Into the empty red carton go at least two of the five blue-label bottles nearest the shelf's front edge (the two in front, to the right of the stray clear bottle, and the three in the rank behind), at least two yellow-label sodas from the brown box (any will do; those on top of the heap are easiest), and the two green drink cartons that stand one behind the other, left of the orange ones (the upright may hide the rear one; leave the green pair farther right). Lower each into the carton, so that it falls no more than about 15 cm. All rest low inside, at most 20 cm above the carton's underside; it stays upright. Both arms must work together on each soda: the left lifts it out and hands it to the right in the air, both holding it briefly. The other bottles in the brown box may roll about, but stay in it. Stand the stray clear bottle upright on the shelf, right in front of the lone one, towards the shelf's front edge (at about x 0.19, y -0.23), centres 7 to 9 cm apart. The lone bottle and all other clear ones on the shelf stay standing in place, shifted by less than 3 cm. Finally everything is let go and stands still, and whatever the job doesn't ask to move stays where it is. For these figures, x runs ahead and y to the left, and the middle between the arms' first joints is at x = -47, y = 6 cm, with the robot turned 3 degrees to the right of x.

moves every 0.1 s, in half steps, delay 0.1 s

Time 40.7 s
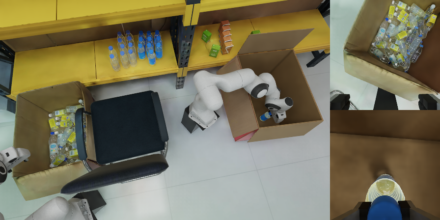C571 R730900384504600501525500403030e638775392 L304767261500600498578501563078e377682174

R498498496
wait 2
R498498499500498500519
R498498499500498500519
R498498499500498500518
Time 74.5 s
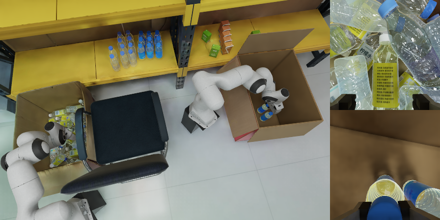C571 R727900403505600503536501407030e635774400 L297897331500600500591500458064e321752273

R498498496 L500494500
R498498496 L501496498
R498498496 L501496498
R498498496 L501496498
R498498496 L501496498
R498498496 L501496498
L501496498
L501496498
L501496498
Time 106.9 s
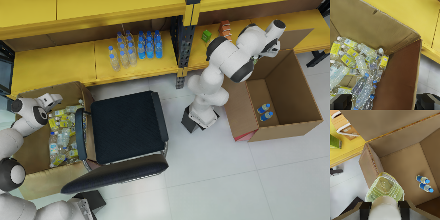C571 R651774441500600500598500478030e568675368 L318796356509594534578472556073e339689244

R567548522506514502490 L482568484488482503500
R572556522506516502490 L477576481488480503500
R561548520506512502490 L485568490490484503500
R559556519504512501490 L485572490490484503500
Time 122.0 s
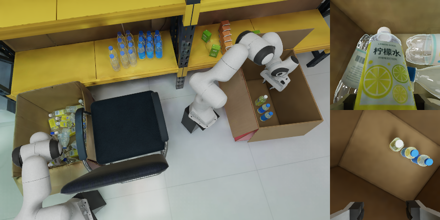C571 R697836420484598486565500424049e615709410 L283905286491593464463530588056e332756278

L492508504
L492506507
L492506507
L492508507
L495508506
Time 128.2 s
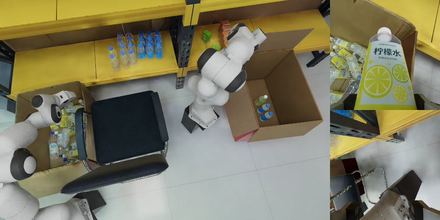C571 R593776426444580480582558500055e557676354 L332805368506594535582476552056e342697254

R432464474508486506500 L543428536515524497490
R427462473508486506500 L547426535517526498490
R420460472507484508500 L556418539520528498490
R432466474505486504500 L544428532517524498490
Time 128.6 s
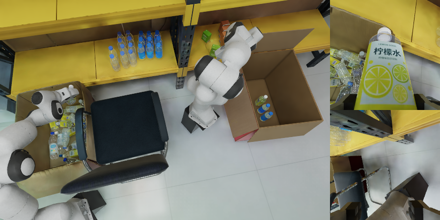C571 R584771426441578480579561508055e554678347 L340798373512591539588471539056e342697254

R430466472505486504500 L548426530518522499490
R428466471506486505500 L550424530520524501490
R422462469508484506500 L561418533523526500490
R434470471505486504500 L550426527520520501490
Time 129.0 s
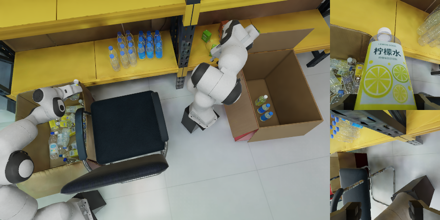C571 R576766425439576479575564515055e552681341 L348791378518588544591469526056e342696253

R434468468505486504500 L553426527523520500490
R429466467506484505500 L556424526526520503490
R425464466506484505500 L563420527529522502490
R436472467506486502500 L552430521524518501490
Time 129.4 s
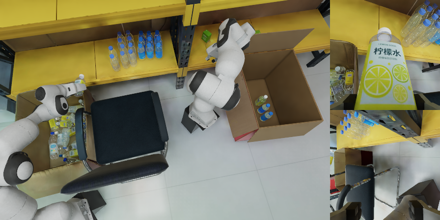C571 R567760424437574477571567523055e550684334 L358784382523584549594467513056e343696253

R436470465506486502500 L556428519524520501490
R433468462506486505500 L559428519526522503490
R426464462506484505500 L566422519530524504490
R439474464504488501500 L553432517526518503490
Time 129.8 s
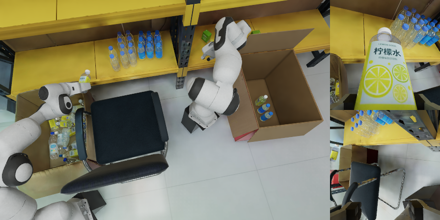C571 R558755423435572476566569531055e550687329 L368777384528580554595468499056e343695252

R439474461504486501500 L557434515526518503490
R434472461506486502500 L563434514526520503490
R428466458505486504500 L573430514528524504490
R444476461504490501500 L556440514524518501490
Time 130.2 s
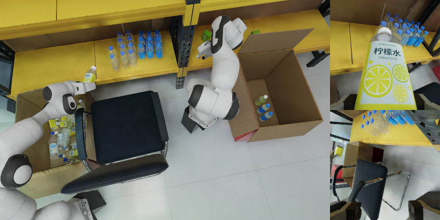C571 R549749421434571474560570539055e550690324 L378771386533575558594470486056e344695252

R444474458504490501500 L557442515524520501490
R440470457504488501500 L562442516527522501490
R429466454505486504500 L573438517530526501490
R446476459501490498500 L556448519526518500490
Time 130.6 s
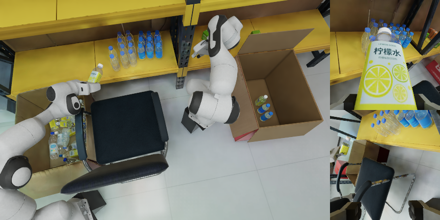C571 R541744419433569473553571546055e551694319 L388765386538571560592474473056e344694252

R447474458501490498500 L559448519526520500490
R442470457503490500500 L565446518528522500490
R434464455506488502500 L578440518531526499490
R450472460504492498500 L559448519527520498490
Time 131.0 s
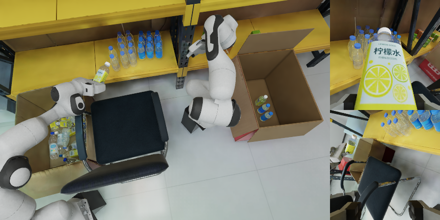C571 R533739417431567471547571553055e552697315 L398760386544566561589477460056e344695253

R450472457504492498500 L562448519527520498490
R446468455504490498500 L566446517528522497490
R438462453504488501500 L577440515531526496490
R452472457502490497500 L560446514527520496490
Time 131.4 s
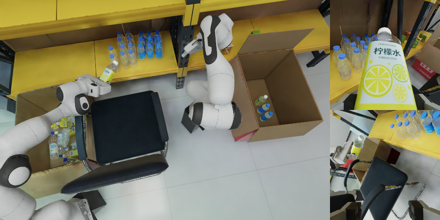C571 R524734414430566471541570559055e554700312 L409757386551561561584482448056e344698255

R452472457502490497500 L563446514528520494490
R449470455503490500500 L567444512529520492490
R440466453504490501500 L580438512532524492490
R455476457504492498500 L563444511527518491490
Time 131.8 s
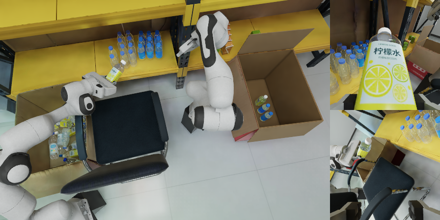C571 R516728411430564469534569564055e556702310 L420753385558555560577486438056e343701258

R454476455504492498500e520530475 L565444511527520488490
R451472456504490498500 L571442510530520488490
R442468454504490501500 L582438509531524486490
R454476461504492498500 L568442511527518486490
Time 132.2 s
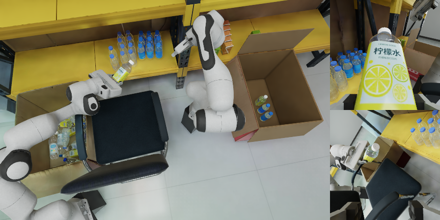C571 R509723407429562467527568568055e559703309 L431749384566549557569490428056e342705262

R453478463506494499500 L571442510525518484490
R450476463506494499500 L577440510526520483490
R446474462507494501500 L583436508528522481490
R453480465507496498500 L571440508525518481490
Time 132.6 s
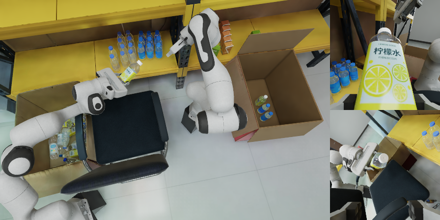C571 R501718404429560464520566572055e561704308 L442746383574541553560494420056e343711266

R459482468507496498500 L562444509522516482490
R465486470504496498500 L551446510521514483490
R470488471504498498500 L545446510518512484490
R473492473 L539446508517512485490
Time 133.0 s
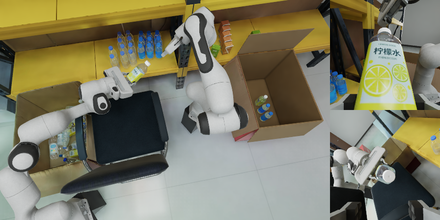C571 R494713401428559463514564575055e562704308 L453743383581534548553496415056e344718271

R476496476502500497500e516512490 L532448508516510487490
R479498478e515512491 L527448508514508488490
R483500479501500496500 L521450509513506490490
R485500480 L519450508513506490490
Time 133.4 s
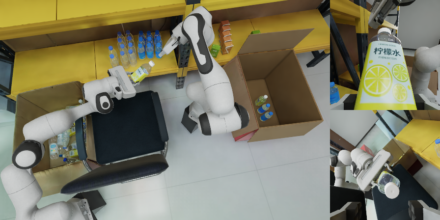C571 R491711400428559463512563577055e563704308 L458742382584530545548497412056e346722273

R485500480 L518450506513506490490
R484500482499500494500 L519450505512506489490
R487504484 L513452506512504489490
R491506485499502494500 L508454506510502490490
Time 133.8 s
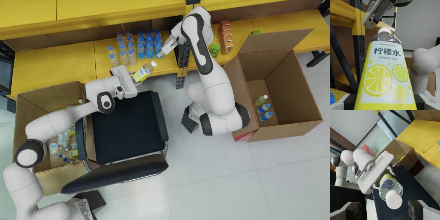C571 R489710398428558463510562578055e564704308 L461741382586528543546498411056e347724274

R494508488498502493500 L502456507511502493490e500508503
R496508489498502493500 L499456507511500493490
R496508489498502493500 L499454507509500492490
R496508489498502493500 L499454507509500492490
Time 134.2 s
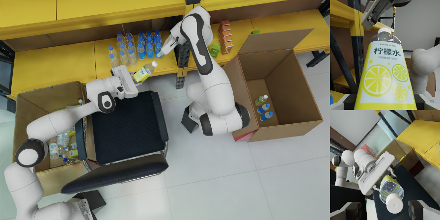C571 R489709398428558463510562578055e564704308 L462741382586527543545499411056e347725275

R496508489498502493500 L498462506506500492490
R499506492 L499476504504500495490
R501504496 L499490502
R504502498
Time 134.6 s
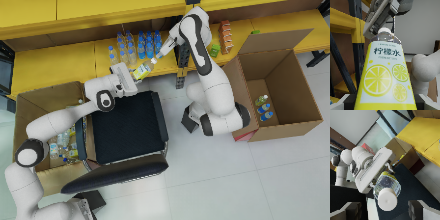C571 R488710397429559462511563577055e564704308 L462735383587523544545500411056e347726275

R504502498
R504502498
R504502498
R504504501
